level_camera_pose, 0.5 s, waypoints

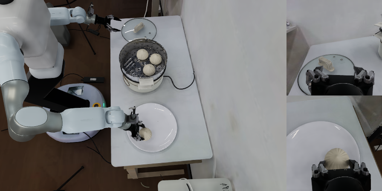R 5 1106 309, 49 87 -3, -6 0 -100, 67. L -170 1063 1115, 93 38 5, -1 15 -99, 90. Camera 1184, 0 89 45, 100 0 0
R501776327549587497494500400067 L458766529593538505499515401090

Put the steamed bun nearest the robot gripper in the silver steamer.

R497748361550587504509500400040
